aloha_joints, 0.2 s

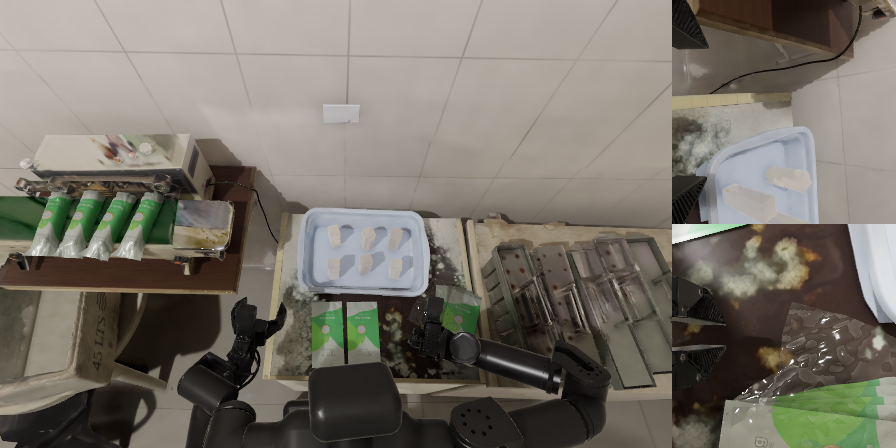R joints -59 -76 98 -132 -130 5 -63, 273 -253 60, 13 -3 -99, -27 -96 -1, 19. L joints 25 22 19 -161 51 72 22, 375 235 233, 81 -11 -57, -15 -99 -3, 103. Camera 63 18 1340, 46 0 -89, -1 -100 0
[0.440, 0.390, 0.338, -2.802, 0.884, 1.253, 0.385, 1.00, -1.023, -1.323, 1.705, -2.307, -2.268, 0.080, -1.102, 0.18]

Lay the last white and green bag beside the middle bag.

[0.440, 0.390, 0.338, -2.802, 0.884, 1.253, 0.385, 1.00, -1.042, -1.455, 1.692, -2.245, -2.294, 0.163, -0.999, 0.19]
